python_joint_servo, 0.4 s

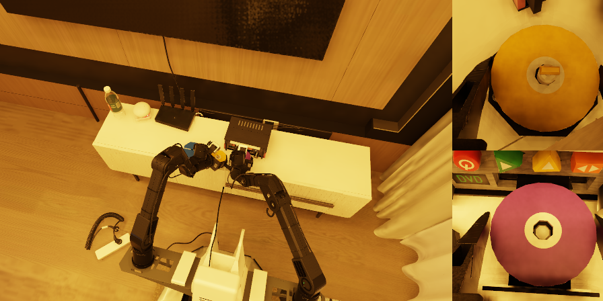R joints 45 141 -110 -21 -45 8, 511 33 40, 82 1 -57, 1 -100 -1, 80. L joints -19 114 -56 -46 -3 15, 485 153 30, 70 -37 -62, -47 -88 0, 80. Camera -202 -51 1320, 49 12 -86, 24 -97 1
right.servo_j([0.791, 2.459, -1.922, -0.369, -0.781, 0.142])
right.gripper.move(0.080)
left.servo_j([-0.328, 1.991, -0.982, -0.797, -0.051, 0.257])
left.gripper.move(0.080)

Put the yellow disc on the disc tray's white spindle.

right.servo_j([0.793, 2.456, -1.920, -0.369, -0.783, 0.142])
right.gripper.move(0.039)
left.servo_j([-0.328, 1.991, -0.987, -0.790, -0.051, 0.255])
left.gripper.move(0.039)
